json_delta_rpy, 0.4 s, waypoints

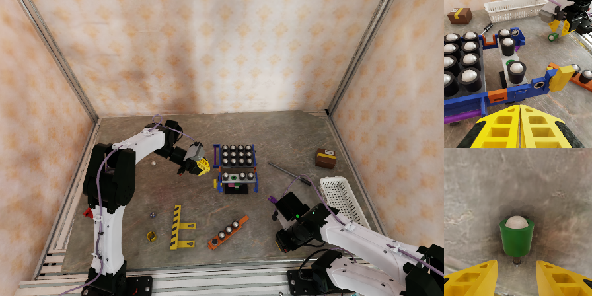R 121 -228 25, 10 6 -99, 40 -92 -1, 33. L 349 38 128, -26 -87 -42, -96 29 0, 0. Camera -119 16 833, 62 -4 -78, -5 -100 2

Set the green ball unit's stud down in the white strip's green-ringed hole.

{"right": {"position": {"x": 2.5, "y": 0.6, "z": -11.3}, "rotation": {"roll": -0.6, "pitch": -0.4, "yaw": -0.8}, "grip": 0.35}, "left": {"position": {"x": 0.0, "y": 0.1, "z": -0.2}, "rotation": {"roll": 0.1, "pitch": 0.0, "yaw": 0.0}}}
